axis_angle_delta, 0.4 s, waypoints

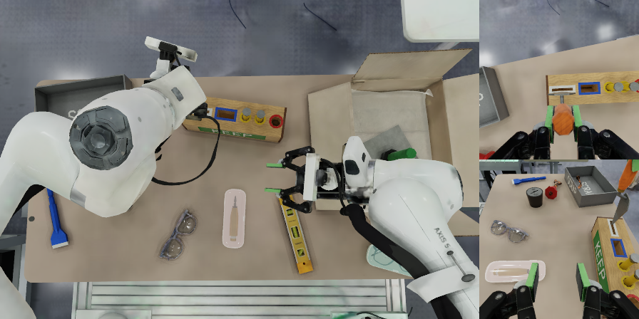R 484 -62 210, 6 88 -48, 100 -7 0, 50. L 644 129 264, 42 -7 -91, -15 -99 0, 25. Camera 445 -2 904, 11 1 -99, 1 -100 -1

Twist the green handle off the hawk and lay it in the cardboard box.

right position: 0.1 -5.0 0.0; rotation: 0.03 0.06 1.00 3.4; gripper: 5.0
left position: 0.4 -0.2 -0.2; rotation: 0.11 -0.79 0.60 0.6; gripper: 0.0
